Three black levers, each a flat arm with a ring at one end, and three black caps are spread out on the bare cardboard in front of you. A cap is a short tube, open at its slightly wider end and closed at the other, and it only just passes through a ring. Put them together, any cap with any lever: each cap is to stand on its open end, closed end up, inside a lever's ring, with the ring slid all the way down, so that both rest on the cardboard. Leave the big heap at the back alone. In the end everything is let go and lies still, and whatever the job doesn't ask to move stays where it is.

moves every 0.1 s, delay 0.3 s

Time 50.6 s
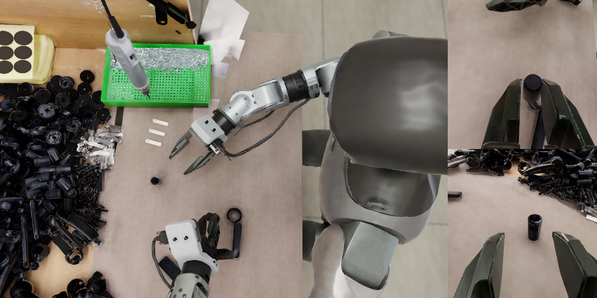C577 R473677287427522435433496574038e551657329 L493673262520561576593463505015e516618205

R491501497502500495500 L508508497492518510490
R492501497502500495500 L507507498493518510490
R493501497502500496500 L505507498493517510490
R493501497502500495500 L505507498493517511490
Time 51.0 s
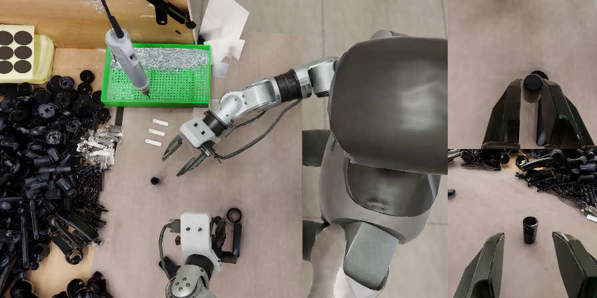C577 R469678286429528436433497574038e547656328 L497676260529571564595473487015e515618205

R494501497502500495500 L504506498493516511490
R495500498502500497500 L502504499495511508490
R496500499502500497500 L501504499496511508490e500506500
R495499498502500497500 L502504500495513510490e500507501
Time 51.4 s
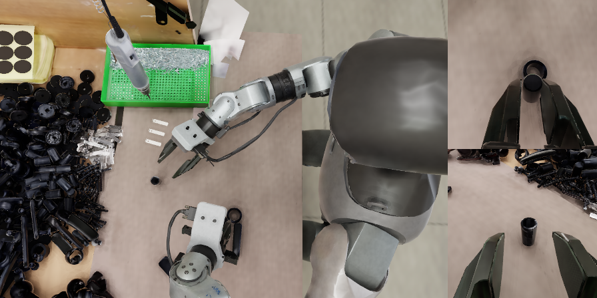C577 R467679285431534437432499574038e544655328 L499678260532580551593483469015e514620206

R494500498502500496500 L500503500495515513490
R495500497502500495500 L499502499495516515490
R496500499501500497500 L498502500497510510490
R498499499 L499502500499505505490
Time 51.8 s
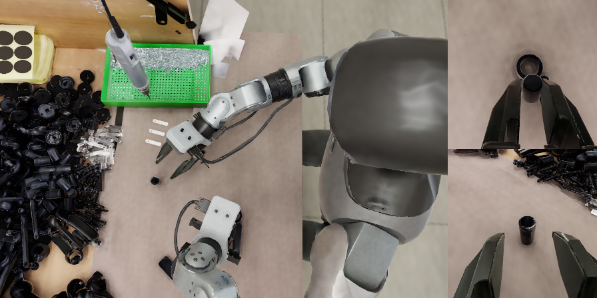C577 R466679285432539438432499574038e542655328 L501680259531586541589489455015e513621206

R498497499 L498501501
R498496499
R498496499
R498497499 L499500501
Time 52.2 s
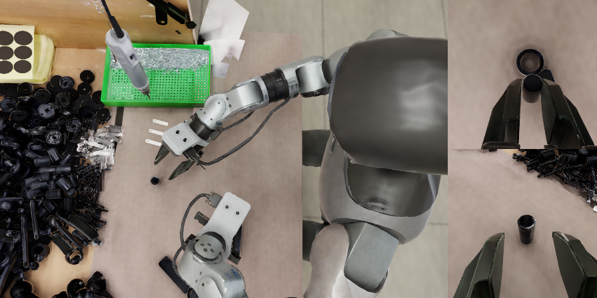C577 R466680285433542439432501574038e540654327 L501680259528589536585495448015e513621206

R498497500
R499498500
hold
hold
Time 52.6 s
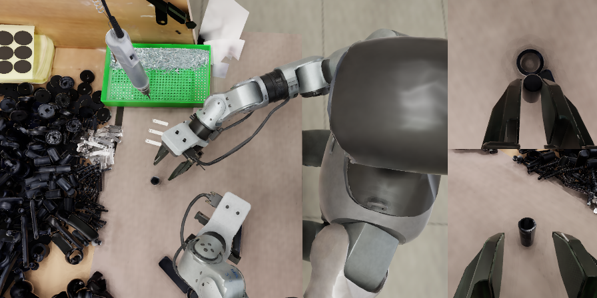C577 R465679284433542438432500573038e540654327 L501680259528589536585495447015e513621206

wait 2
R499501500 L500500502
R499502499 L501501504
R498503499 L502502505499500501490
R498502498 L504502506
R498502498 L504502506
R498503499 L504502506
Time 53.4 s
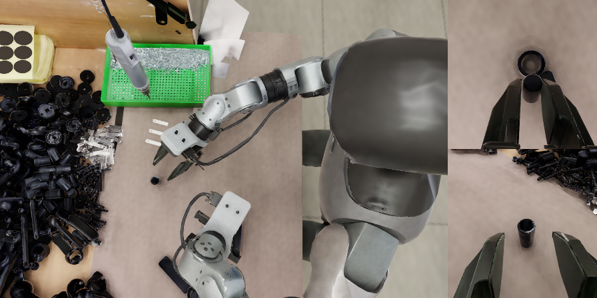C577 R465680284433542438432501574038e539654327 L501680260528589536585495447015e512622207

R498503499 L503502505
R498504498 L503503505
R497504497 L503503505
R497505497 L503504505
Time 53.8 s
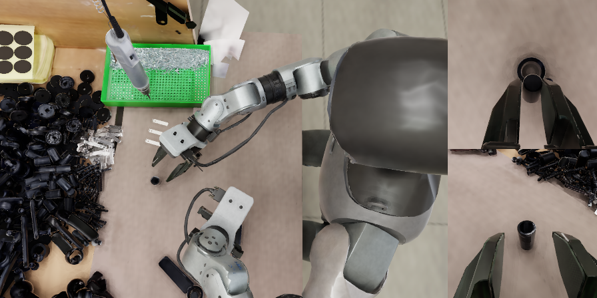C577 R464680284433541438433502574038e539654326 L502681262527590535585495447015e512624207

R498505498 L502503504
R498506498 L503503504
R497506497 L503502504
R497506496 L503503505
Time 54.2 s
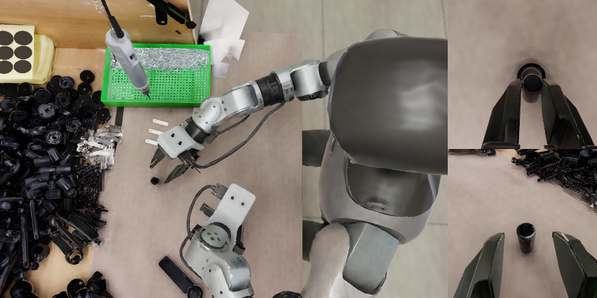C577 R463681283433541438433502574038e538654325 L503683263527590535585495448015e511625208

R498505497 L502502504
R499505498 L503502504
R498505497 L503502504
R499505497 L503502504
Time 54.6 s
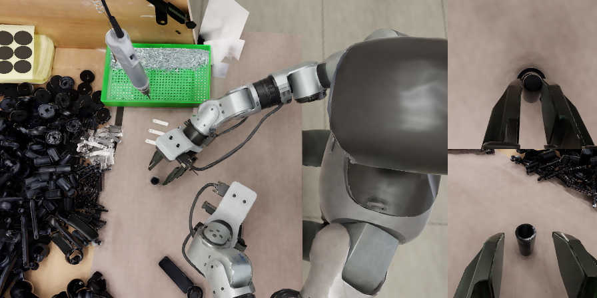C577 R462683282433541438433502574038e537653324 L504684264527590535585495448015e511627209

R499506497 L503502504
R499506497 L503503505
R499505497 L503502505
R498505498 L502502504501501500490
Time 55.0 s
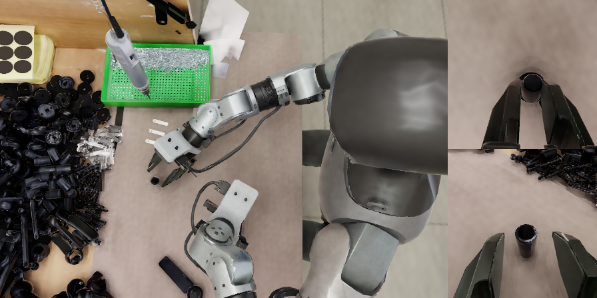C577 R462684282433541438433502574038e536653323 L504684265527590535585495448015e511628209

R498505497 L502502503503501499490
R499504497 L502501503
R499505497 L501501501507501497490
R498506497 L499501500511500495490
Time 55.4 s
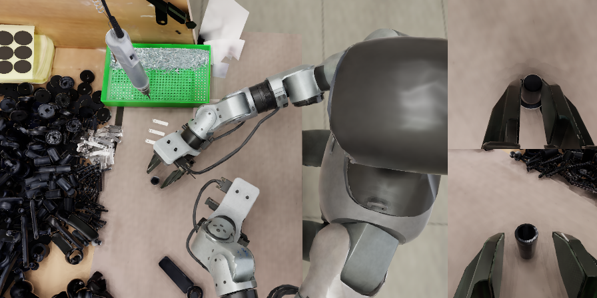C577 R461685281433541438433502574038e535653322 L505686266527589536585495447015e511629209

R499505497 L499500500510500495490
R500503498 L498499501512500494490
R501502499 L498499500515500493490
R501502499502499500461 L497500499517499492490
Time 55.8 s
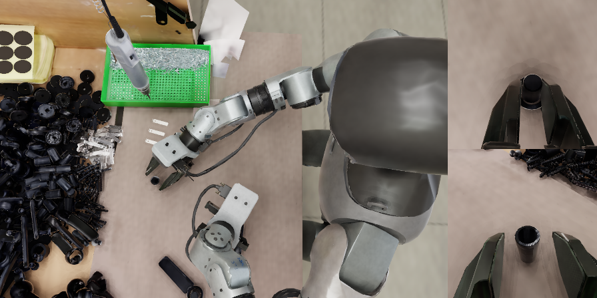C577 R460686280433541438433502574038e534652321 L505687265532584543585496447015e513629208

R501501499502499500461 L496499500518500492490
R501501499502499500476 L497498502513500495490
R501501499501499500483 L497498500511500495490
R500501500501499500483 L498499499511499494490
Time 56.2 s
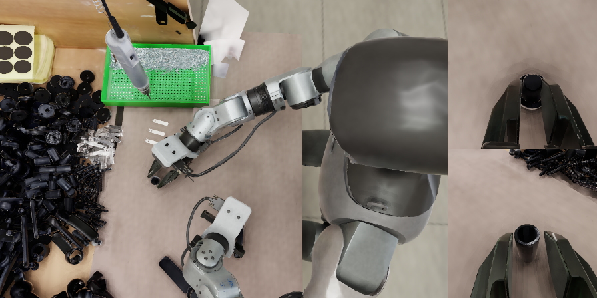C577 R460686280433541438433502574017e534652321 L505688265539572557585497447015e515631207

R500501500500499500483 L498499500508499496490
L499499500504499498490
hold
hold
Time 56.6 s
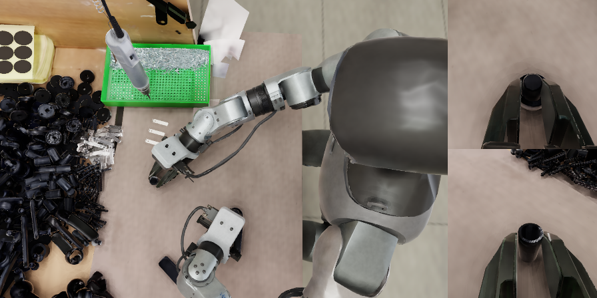C577 R460686280434542438432501573017e534652321 L505688265543562566584498446015e515634208

hold
hold
L500499501500500499524
L500499501500500500524
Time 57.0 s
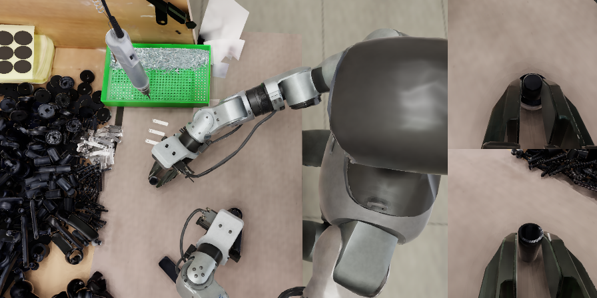C577 R460686280434541438432501573017e533652321 L504688264543562566584499446015e515635208

L499498500500500500519
L499498500
R500492500 L497489496
R500483500 L495480492
